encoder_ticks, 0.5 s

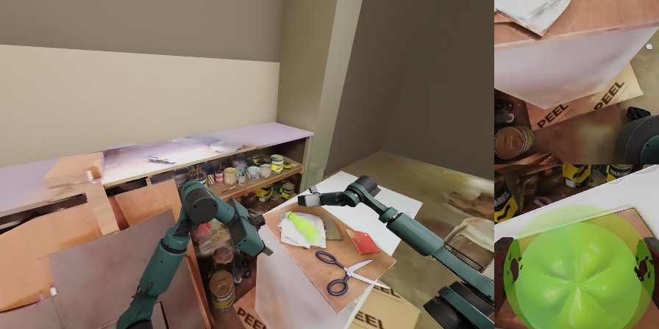R joints 162 -77 41 63 -153 61 31, 777 -277 61, 78 11 -62, 14 -99 0, 53. L joints -125 -126 132 -98 -9 106 14, 515 -44 116, 20 -59 -78, -95 -32 0, 85. Base. Camera 152 -1 555, 89 0 -45, 0 -100 -1
3886,1171,2509,2770,308,2742,2396,53,629,618,3553,929,1941,3253,2206,85,0,0,2048

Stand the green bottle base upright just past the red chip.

3886,1181,2522,2784,312,2752,2394,41,629,618,3553,929,1941,3253,2206,86,0,0,2049
